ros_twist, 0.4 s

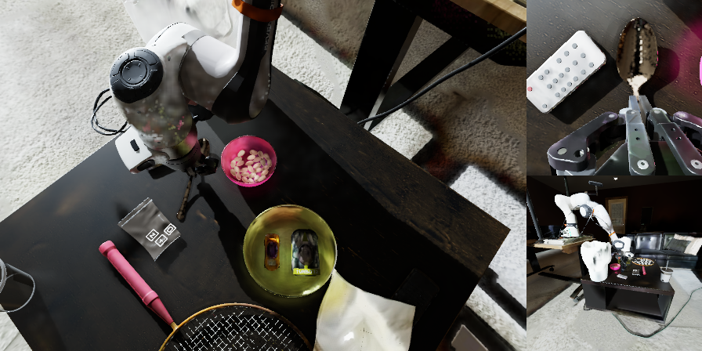R 614 -62 20, -10 -11 -99, -58 82 -3, 7. Camera 731 295 682, -30 -33 -89, -74 67 0

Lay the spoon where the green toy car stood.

twist: {linear: {x: -0.001, y: -0.001, z: 0.000}, angular: {x: 0.01, y: 0.00, z: -0.01}}
gripper: {position: 0.003}
